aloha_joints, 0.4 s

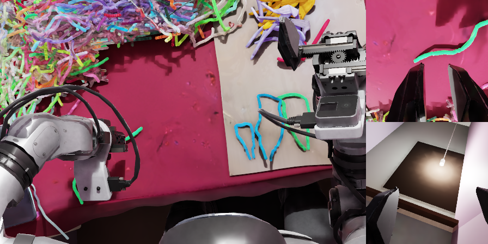R joints -27 -5 -8 -19 -11 -35 4, 269 -111 404, 37 26 89, -10 -94 32, 78. L joints -115 83 -131 -15 38 -43 -24, 204 195 62, 1 -11 -99, 8 99 -10, 23. Camera 130 -20 940, 11 11 -99, -10 -99 -12
[-2.002, 1.444, -2.289, -0.259, 0.667, -0.757, -0.425, 0.29, -0.464, -0.080, -0.135, -0.340, -0.185, -0.608, 0.071, 0.98]

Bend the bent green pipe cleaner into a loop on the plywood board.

[-1.863, 1.500, -2.253, -0.258, 1.015, -0.826, -0.313, 0.31, -0.464, -0.080, -0.135, -0.340, -0.185, -0.608, 0.071, 1.00]
